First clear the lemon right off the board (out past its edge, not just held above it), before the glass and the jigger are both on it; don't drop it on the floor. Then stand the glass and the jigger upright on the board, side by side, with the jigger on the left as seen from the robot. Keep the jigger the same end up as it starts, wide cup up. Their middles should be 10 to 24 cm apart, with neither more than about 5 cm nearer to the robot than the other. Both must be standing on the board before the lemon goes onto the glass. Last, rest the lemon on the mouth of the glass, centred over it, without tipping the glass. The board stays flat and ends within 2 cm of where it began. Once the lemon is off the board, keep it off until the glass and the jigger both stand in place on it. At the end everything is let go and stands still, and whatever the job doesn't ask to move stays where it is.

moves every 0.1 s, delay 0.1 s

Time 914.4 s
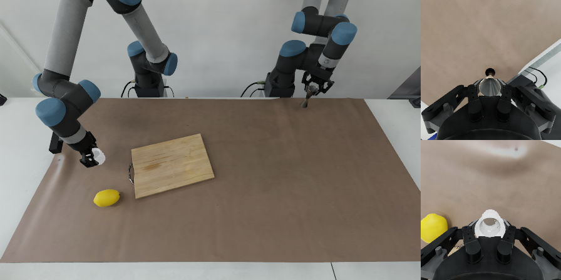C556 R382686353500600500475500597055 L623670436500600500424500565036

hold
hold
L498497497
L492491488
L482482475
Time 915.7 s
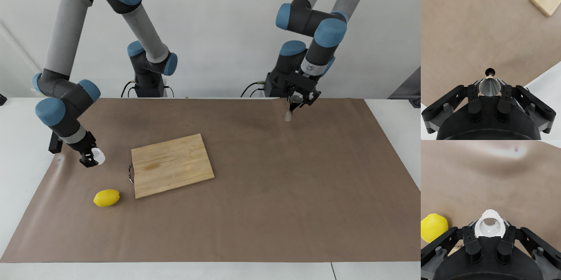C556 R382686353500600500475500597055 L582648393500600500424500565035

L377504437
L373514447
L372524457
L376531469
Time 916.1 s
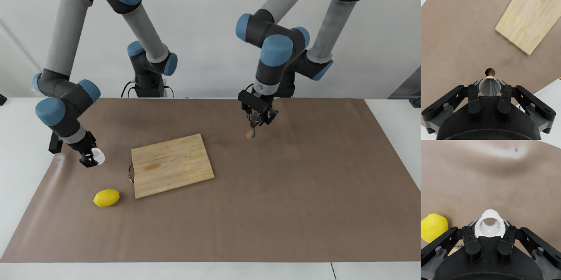C556 R382686352500600500475500597055 L537649370500600500424500565035

L383537480
L395538490
L409538497
L426535502
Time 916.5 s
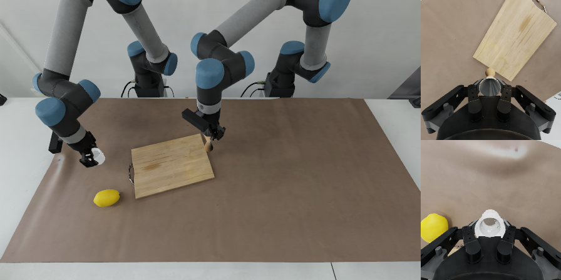C556 R382686352500600500475500597055 L495661362500600500424500565035

L445529504
L467519503
L486510502
L496504501
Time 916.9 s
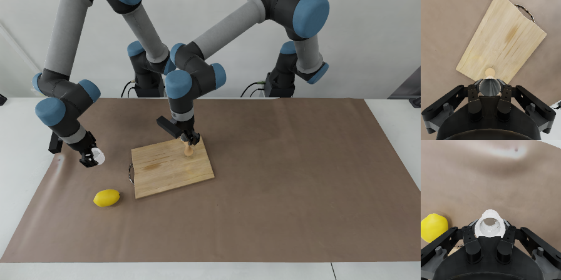C556 R382686352500600500475500597055 L477669363500600500424500565035

L499503501
L499503501
L499503501
L499503501
L500503500
hold
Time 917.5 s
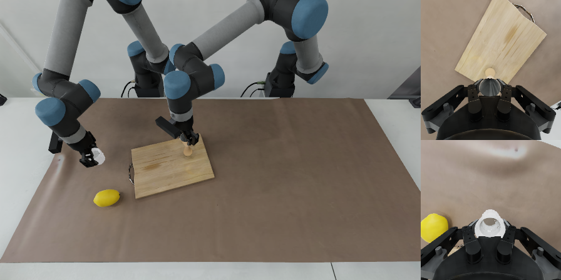C556 R382686352500600500475500597055 L476670363500600500424500565035

hold
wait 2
L500505500
L500510500
L500514500
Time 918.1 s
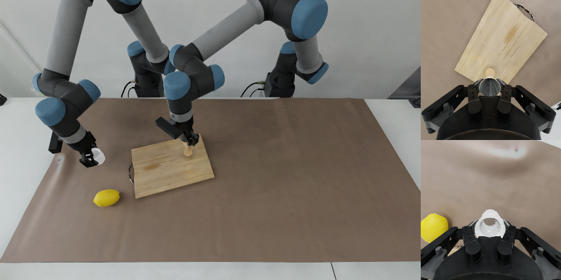C556 R382686352500600500475500597055 L476671363500600500424500565035

L500515500
L500511500
L501508500
L501504501
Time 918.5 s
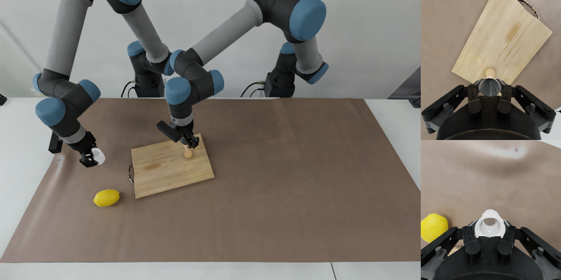C556 R382686352500600500475500597055 L476676363500600500424500565035

L501504501
L500502500500500500531
L500501500500500500531
L500500500500500500531
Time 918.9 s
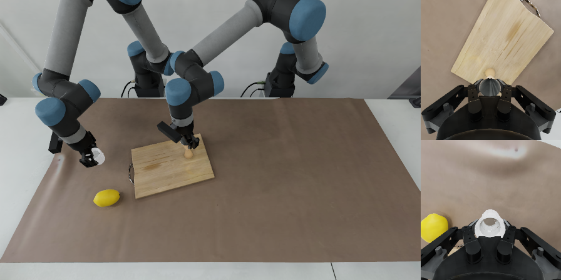C556 R382686352500600500475500597055 L476677363500600500424500565038

L500500500500500500524
L500499500500500500513
hold
hold
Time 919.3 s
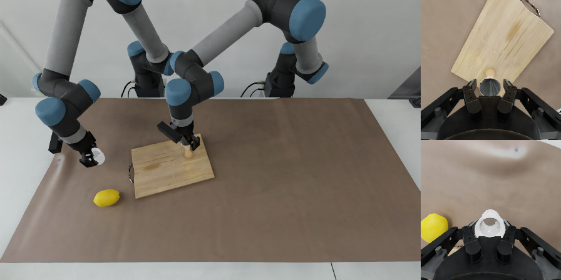C556 R382686352500600500475500597055 L476677363500600500424500565066

hold
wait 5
L500490500500500500519
L500480500500500500519
L510463503500500500519
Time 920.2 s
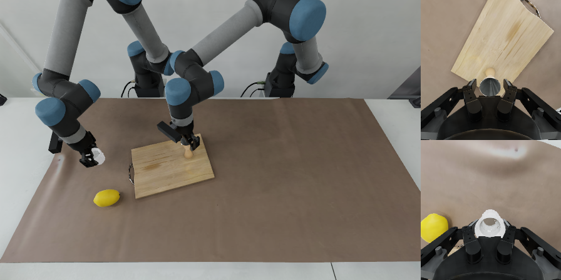C556 R382686352500600500475500597055 L477675363500600500424500565072

L519453507500500500507
L533451512
L540458514
L546463516
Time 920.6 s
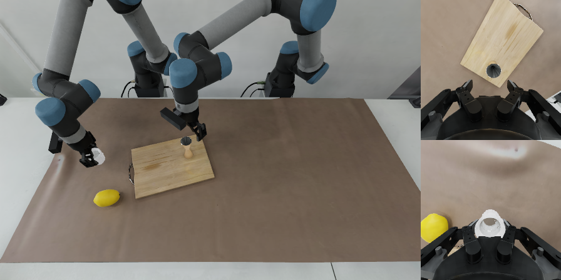C556 R382686352500600500475500597055 L484660366501600500424500565085

L546464516
L530477510
L514490504
L502500499
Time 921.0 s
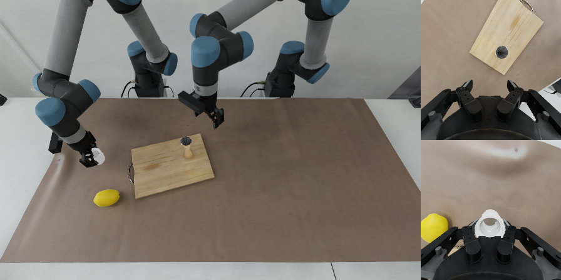C556 R382686352500600500475500597055 L497649371500600500424500565085

L502501499
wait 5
R517500499
R560501499
R611501504
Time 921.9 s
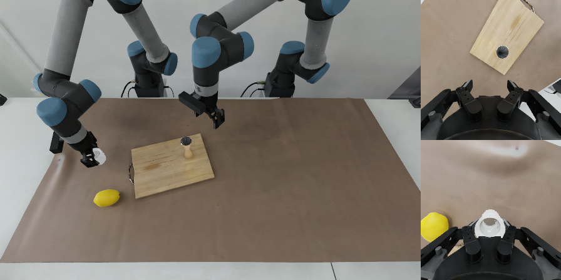C556 R386686352500600500475500597055 L497649371500600500424500565085

R641502515
R635502526
R595502525
R544501514
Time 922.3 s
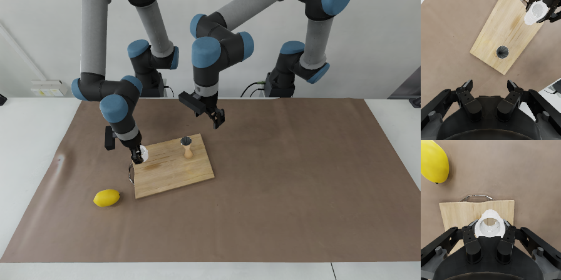C556 R432686358500600500475500597055 L497649371500600500424500565085

R510501504
hold
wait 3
R500506501
R500511501
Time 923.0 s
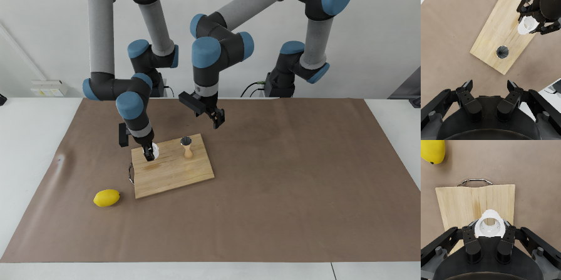C556 R439686360500600500475500597055 L497649371500600500424500565085

R500515501
R500516501
R500513501
R500511501
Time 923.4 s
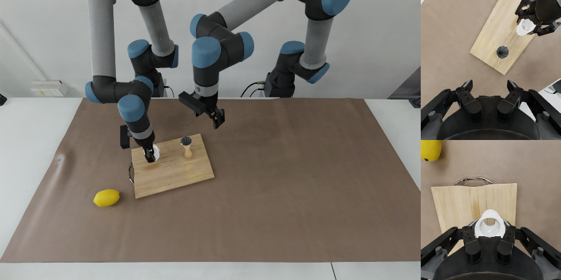C556 R439690360500600499475501597055 L497649371500600500424500565085

R500507501
R500506501
R500505501501500500530
R500504501501500500530
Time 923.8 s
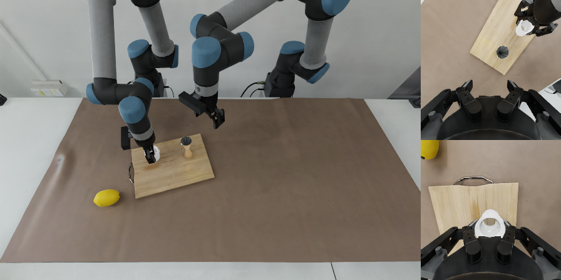C556 R439692360500600499475500597055 L497649371500600500424500565085

R500503501501500500530
R500501500500500500521
R500501500500500500509
hold
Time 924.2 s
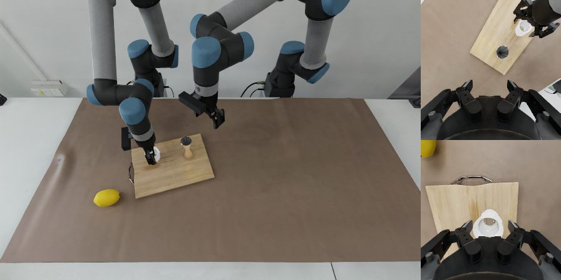C556 R439693360500600500475500597085 L497649371500600500424500565085

hold
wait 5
R500490500
R500480500
R495461493
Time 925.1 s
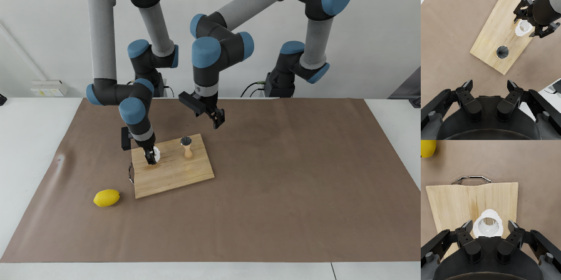C556 R439691360500600500475500597085 L497649371500600500424500565085

R489450486
R491462488
R496482495
R500497500
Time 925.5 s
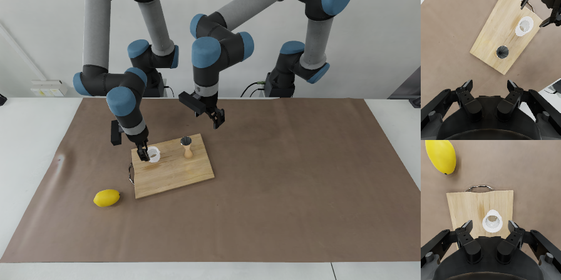C556 R436678357500600501475499597085 L497649371500600500424500565085

R500497499
R500496499
R500497499
R500498500
hold
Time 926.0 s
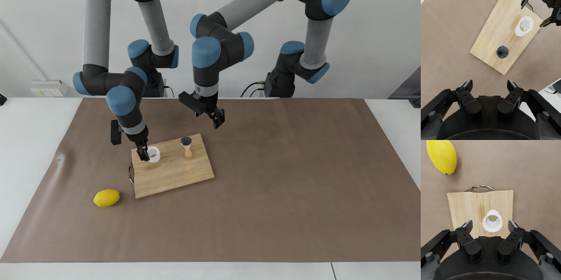C556 R436678357500600500475500597085 L497649371500600500424500565085

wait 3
R496499493
R486499476
R470499452
R455502434
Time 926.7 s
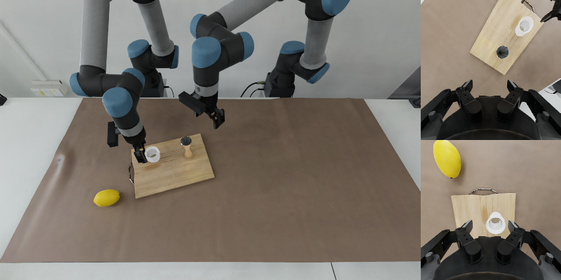C556 R433677351500600500475500597085 L497649371500600500424500565085

R443505425
R437509427
R438512436
R446513450
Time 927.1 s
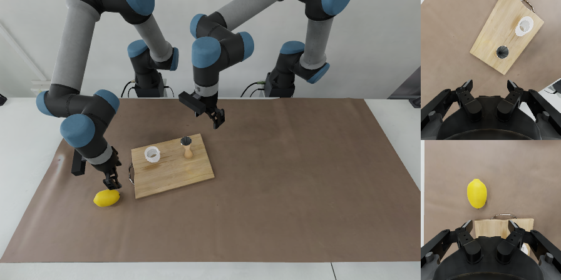C556 R413677325500600499475501597085 L497649371500600500424500565085

R464511469
R483507487
R496505497
R500504500
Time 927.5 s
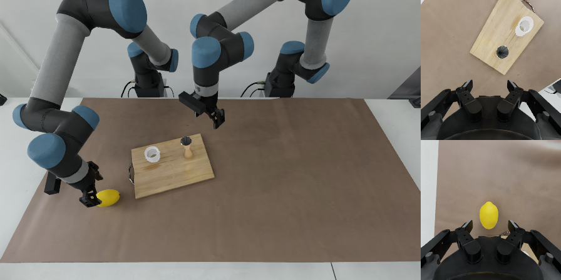C556 R401679314500600499475500597085 L497649371500600500424500565085

R500504500
R500504501
R500504501
R500503500
R500502500
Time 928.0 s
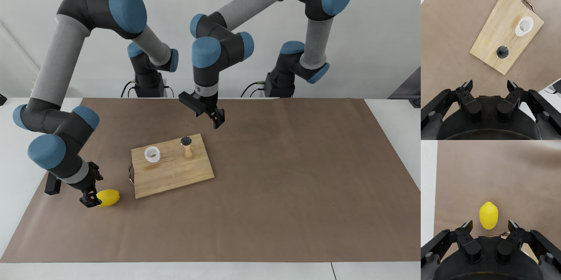C556 R401680314500600500475500597085 L497649371500600500424500565085

hold
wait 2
R500506497
R500511494500502500500
R500515495
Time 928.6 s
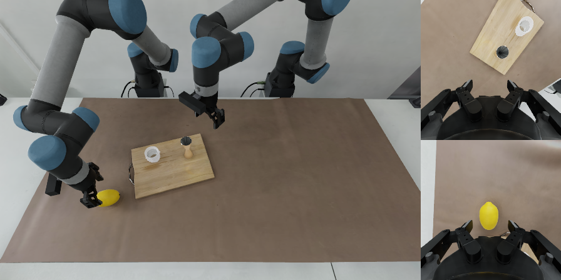C556 R401681314500600500475500597085 L497649371500600500424500565085

R501515497
R501510499500501500500
R501511499
R501513500
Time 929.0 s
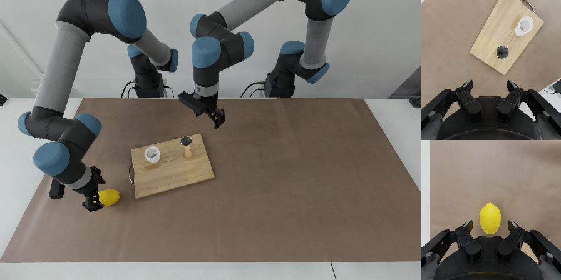C556 R401686313500600500477500597085 L497649371500600500424500565085

R501511499
R501511500
R501513500
R501512500
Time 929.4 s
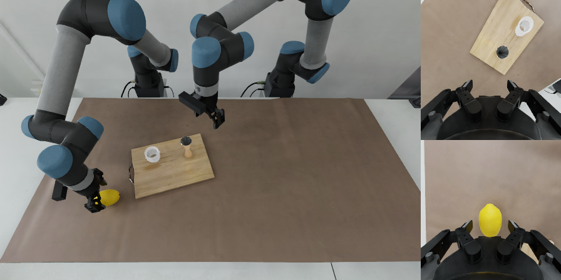C556 R401690313500600500477500597085 L497649371500600500424500565085

R501511499
R501513500
R501511500
R501509500500501500494
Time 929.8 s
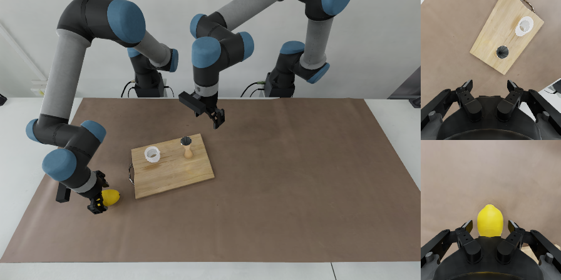C556 R401694313500600500477500597085 L497649371500600500424500565085

R501507500500501500494
R501508500500500500487
R501506500500500500491
R501503500500500500460
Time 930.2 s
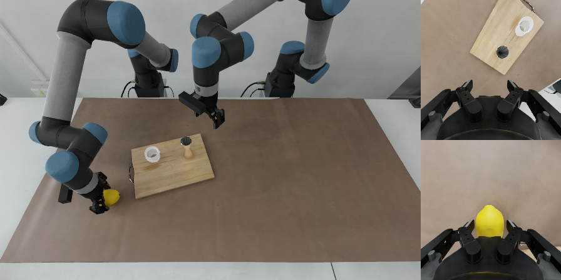C556 R401697313500600500478500598074 L497649371500600500424500565085

R501502500500500500460
R501501500500500500460
R501501500499500500460
R501500500499500500460
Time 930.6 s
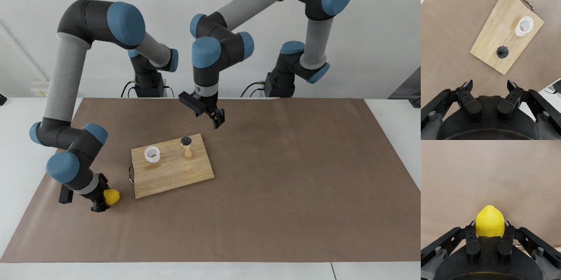C556 R401698313500600501478499598056 L497649371500600500424500565085

R501500500500500500460
hold
hold
hold
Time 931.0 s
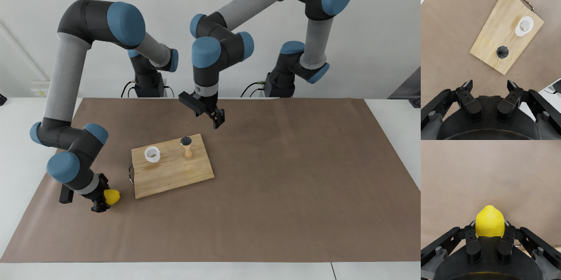C556 R401698313500600500478500598055 L497649371500600500424500565085

hold
R500493499
R500487499
R504476504
R507469509
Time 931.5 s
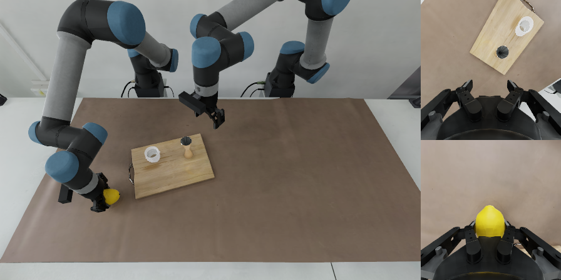C556 R402696313500600501478499598055 L497649371500600500424500565085

R513466515
R515470518
R518473522
R518474522
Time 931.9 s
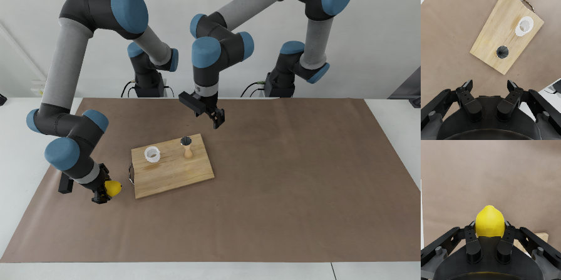C556 R406686319500600501478499598055 L497649371500600500424500565085

R519474523
R519474522
R512482515
R505490506
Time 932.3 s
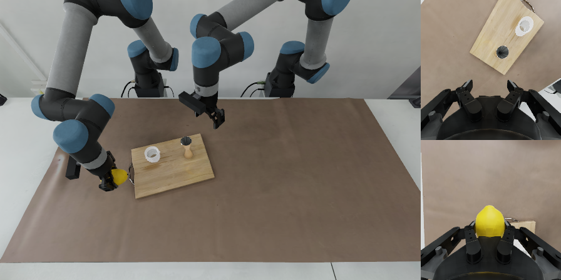C556 R413678327500600501478499598055 L497649371500600500424500565085

R499497500
R499497500
R499497500
R499497500
R499498500
hold
